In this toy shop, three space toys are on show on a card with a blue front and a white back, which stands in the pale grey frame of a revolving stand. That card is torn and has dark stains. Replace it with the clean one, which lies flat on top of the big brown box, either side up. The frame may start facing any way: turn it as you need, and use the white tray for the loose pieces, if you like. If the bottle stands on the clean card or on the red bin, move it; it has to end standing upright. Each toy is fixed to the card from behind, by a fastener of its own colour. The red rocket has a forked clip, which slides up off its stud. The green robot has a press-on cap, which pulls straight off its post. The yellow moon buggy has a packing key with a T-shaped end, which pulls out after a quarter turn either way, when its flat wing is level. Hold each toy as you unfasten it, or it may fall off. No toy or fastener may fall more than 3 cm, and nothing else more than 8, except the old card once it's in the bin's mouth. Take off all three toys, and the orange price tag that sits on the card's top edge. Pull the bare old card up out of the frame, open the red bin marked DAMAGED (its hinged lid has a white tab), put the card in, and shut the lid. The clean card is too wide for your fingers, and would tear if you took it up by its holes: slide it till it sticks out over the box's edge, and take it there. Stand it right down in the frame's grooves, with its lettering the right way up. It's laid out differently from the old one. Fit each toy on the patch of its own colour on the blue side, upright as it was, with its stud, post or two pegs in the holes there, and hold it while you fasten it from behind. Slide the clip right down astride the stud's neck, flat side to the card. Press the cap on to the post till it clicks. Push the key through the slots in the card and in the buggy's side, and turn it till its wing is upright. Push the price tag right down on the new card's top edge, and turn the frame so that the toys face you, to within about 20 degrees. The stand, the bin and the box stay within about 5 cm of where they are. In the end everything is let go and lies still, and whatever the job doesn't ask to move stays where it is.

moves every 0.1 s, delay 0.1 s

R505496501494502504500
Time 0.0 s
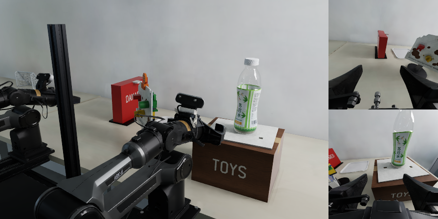C518 R534573438557520579580505441100 L409577519558526577581492442100

R509492501487503508500
R520478503484507510500
R530467505484509510500
R540459508487511508500
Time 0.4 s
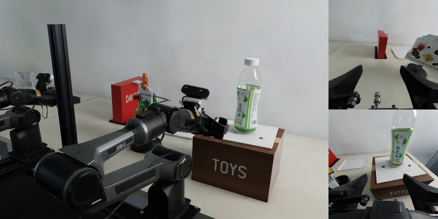C518 R536571438557534575578504438100 L409577519558526577581492442100

R545455511489512507500
R546453514493510504500
R547452516495509502500
R532468510497506501500
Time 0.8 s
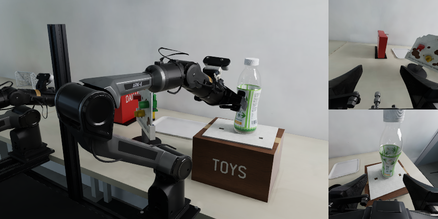C518 R551555442563548561569502428100 L409577519558526577581492442100

R517484505498503500500
R506497500
R503500499
R503498499
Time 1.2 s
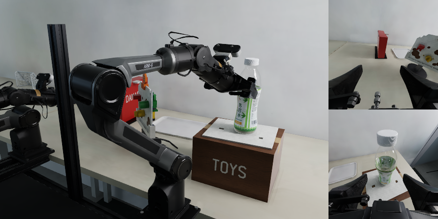C518 R556549445564550558567501425100 L409577519558526577581492442100

R503498500
R503498500
R502498500
hold
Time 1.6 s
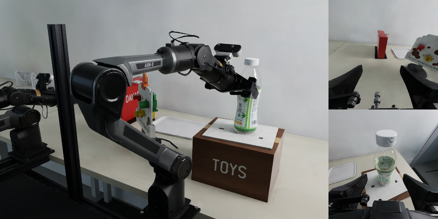C518 R557549444565550557566501425100 L409577519558526577581492442100

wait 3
R508504507
R515507512
R518507515
R513503511
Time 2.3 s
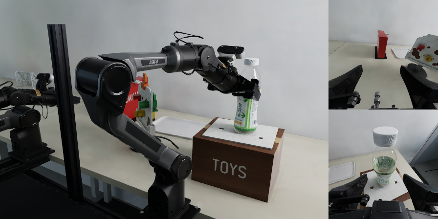C518 R559551446564552556566500425100 L409577519558526577581492442100

R510501510
R510500510
R510500510
R509498509
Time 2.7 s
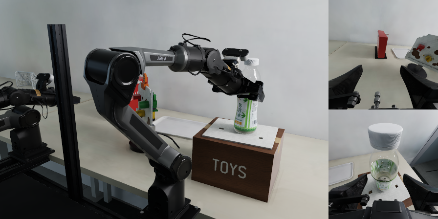C518 R563553449564552556566500425100 L409577519558526577581492442100

R508497508
R507497508
R507498508
R507498508
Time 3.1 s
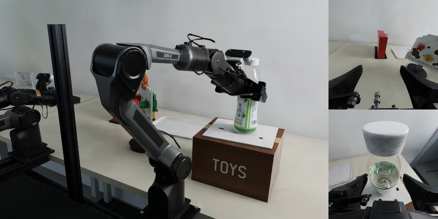C518 R566555451564553556566500425100 L409577519558526577581492442100

R505497506
R503495504503500498500
R501496503
R501496502
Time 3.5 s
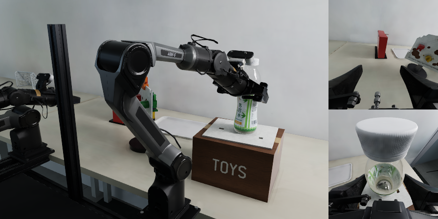C518 R567555453564552556566500425100 L409577519558526577581492442100

R500497502
R500498501
hold
hold
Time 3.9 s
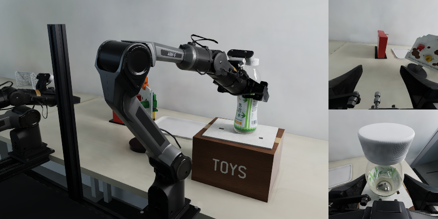C518 R568554453565551557566500425100 L409577519558526577581492442100

hold
hold
hold
hold
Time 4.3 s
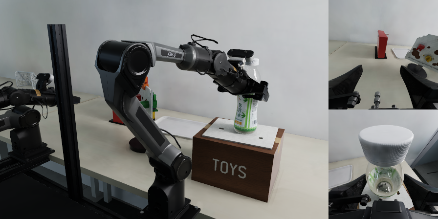C518 R568554453565550557566500425100 L409577519558526577581492442100

hold
hold
hold
R499499500499500500460
R500499500500500500460
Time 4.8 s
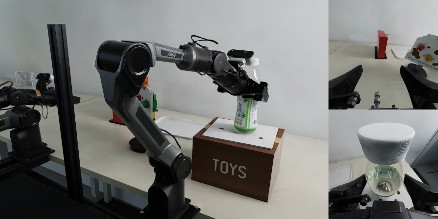C518 R568554453565551557566501425093 L409577519558526577581492442100

R500500500500500500460
R500500500500500500460
R499500500500500500460
R499500500500500500460
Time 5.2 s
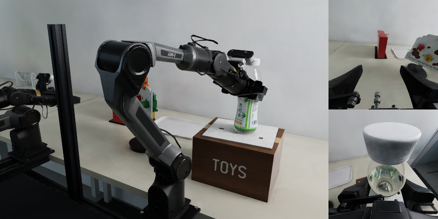C518 R568554453565551557566501425068 L409577519558526577581492442100

R500500500
hold
R500479499500500499490
R500459499501500497490
R504453493503502490490
R510450488507504481490
